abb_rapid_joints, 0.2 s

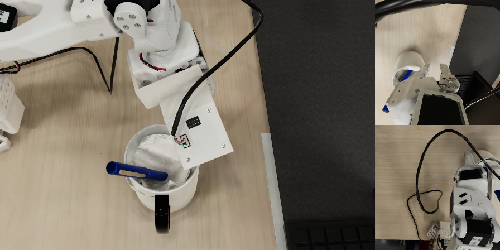R joints 8 19 -38 91 21, 272 -38 122, 30 -5 -95, 94 18 28, 19. Camera 247 -282 528, 2 46 -89, 100 -6 0
MoveAbsJ [7.5,18.9,-37.9,91.2,21.1], vmax, fine, tool0;
g_MoveTo 18.7;

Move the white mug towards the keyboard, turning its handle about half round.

MoveAbsJ [6.5,17.1,-36.8,91.4,21.7], vmax, fine, tool0;
g_MoveTo 19.5;
